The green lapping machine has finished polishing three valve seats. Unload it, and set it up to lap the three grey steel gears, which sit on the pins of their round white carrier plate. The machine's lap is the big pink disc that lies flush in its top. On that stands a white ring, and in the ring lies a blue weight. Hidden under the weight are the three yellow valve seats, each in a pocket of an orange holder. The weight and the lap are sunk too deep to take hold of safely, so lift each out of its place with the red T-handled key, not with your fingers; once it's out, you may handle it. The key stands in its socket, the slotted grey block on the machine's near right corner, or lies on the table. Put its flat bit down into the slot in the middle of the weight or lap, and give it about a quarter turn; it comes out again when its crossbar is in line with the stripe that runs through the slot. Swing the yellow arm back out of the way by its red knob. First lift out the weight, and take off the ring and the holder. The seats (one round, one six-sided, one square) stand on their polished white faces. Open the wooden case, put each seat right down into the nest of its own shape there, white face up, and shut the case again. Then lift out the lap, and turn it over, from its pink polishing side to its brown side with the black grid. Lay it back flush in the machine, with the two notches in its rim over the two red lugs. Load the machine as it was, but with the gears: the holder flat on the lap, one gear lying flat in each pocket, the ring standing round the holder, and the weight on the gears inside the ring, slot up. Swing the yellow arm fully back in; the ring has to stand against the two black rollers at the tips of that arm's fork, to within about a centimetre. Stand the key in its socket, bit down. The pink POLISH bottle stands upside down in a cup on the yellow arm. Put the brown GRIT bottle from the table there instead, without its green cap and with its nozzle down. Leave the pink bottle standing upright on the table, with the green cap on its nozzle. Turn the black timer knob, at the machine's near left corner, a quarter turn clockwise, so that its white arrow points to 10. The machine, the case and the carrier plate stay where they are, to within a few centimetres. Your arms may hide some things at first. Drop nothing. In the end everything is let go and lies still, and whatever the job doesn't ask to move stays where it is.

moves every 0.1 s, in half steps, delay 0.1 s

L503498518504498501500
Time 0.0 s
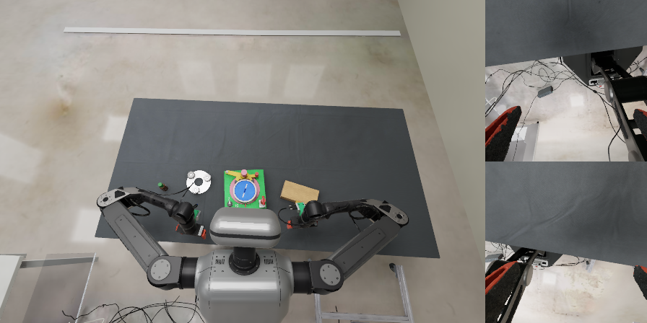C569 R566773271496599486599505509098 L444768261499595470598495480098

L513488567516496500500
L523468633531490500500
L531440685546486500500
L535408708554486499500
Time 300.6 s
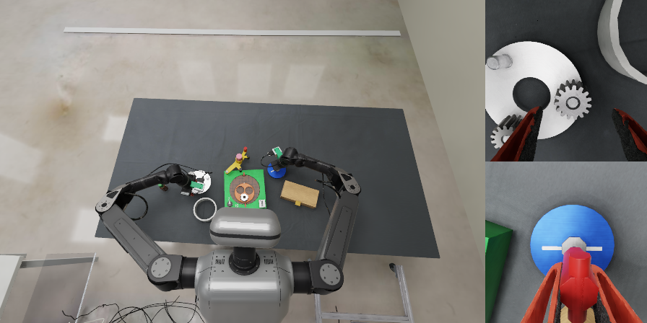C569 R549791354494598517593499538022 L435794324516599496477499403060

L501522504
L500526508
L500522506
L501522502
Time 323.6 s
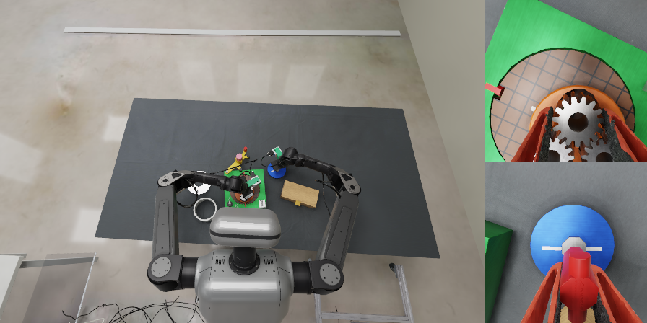C569 R549791354494598517592499538022 L509788322530594517545502411042

hold
L504500499
L503500497
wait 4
L501502498
L503502497
L503502497
L503500497
L503500497
L503500497
L504500499
hold
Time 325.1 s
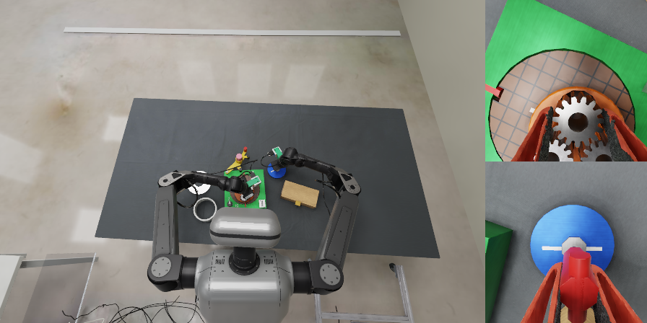C569 R549791354494598517592499538022 L509788322530594517545501411042

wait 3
L500502500
L499504498
L500504500
L500504500
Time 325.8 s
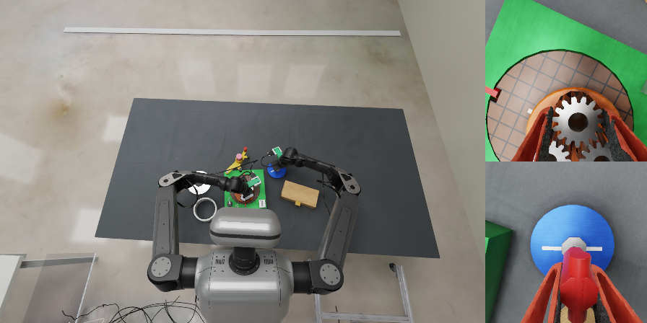C569 R549791354494598517592499538022 L509789321530594517545501411042

L500506500
L500506500
L500504500
hold
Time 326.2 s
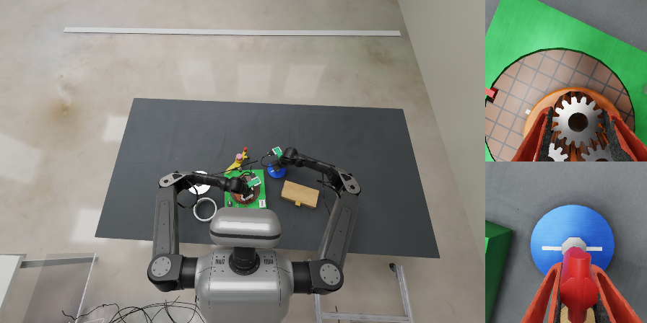C569 R549791354494598517592499538022 L509789321530594517545501411042

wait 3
L498506501
L499510502
L499510502501500502514
L496506501499498502509
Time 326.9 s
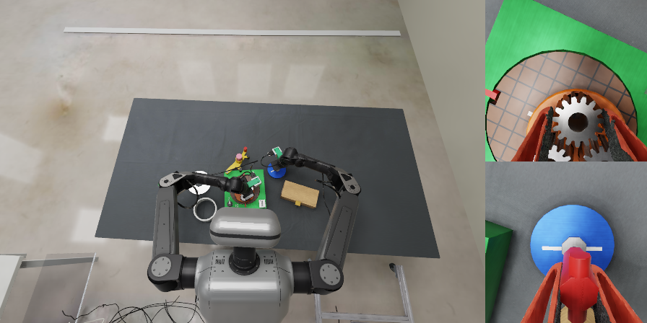C569 R549791354494598517592499538022 L510789322531594518544502410042

L496506499498498501507
L497504497
L497504497
L497504497
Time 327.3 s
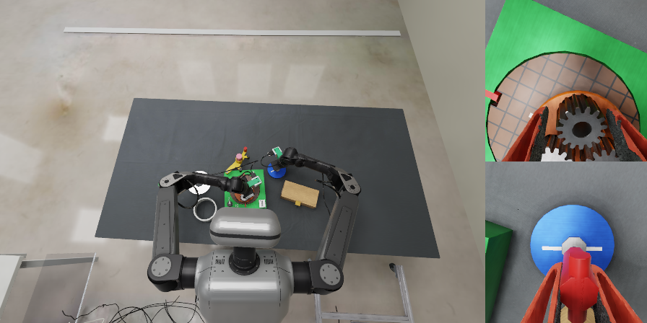C569 R549791354494598517592499538022 L510790323530594518545503410050

L495492497
L495478497
L495470497
L496464501501500502511
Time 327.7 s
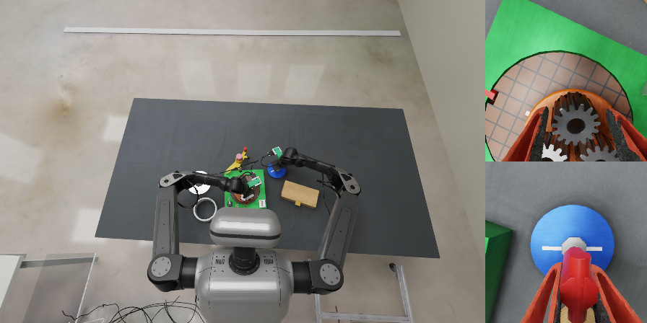C569 R549791354494598517592499538022 L510787321531594517544502410050

L494466502501498502511
L497466503500500500507
L498468501
L498474501
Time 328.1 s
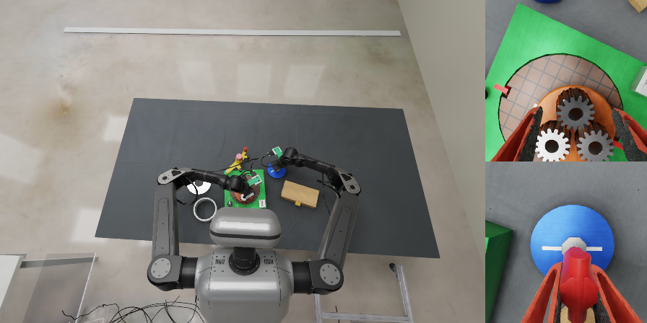C569 R549791354494598517592499538022 L509782322530594517545502411060

L498486501
L498494501
hold
hold
